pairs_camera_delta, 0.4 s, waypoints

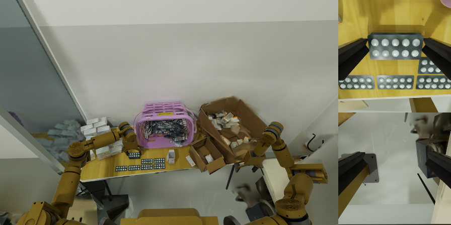R 467 366 1125, 1 66 75, 100 -1 -1, 91. L -254 309 1331, 1 61 79, 100 -5 3, 83. Camera 1234, -1 -65 -76

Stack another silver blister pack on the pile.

L: position x=+0 y=+4 z=+4 rotation rx=+0.0 ry=+0.0 rz=+0.1 grip=-4
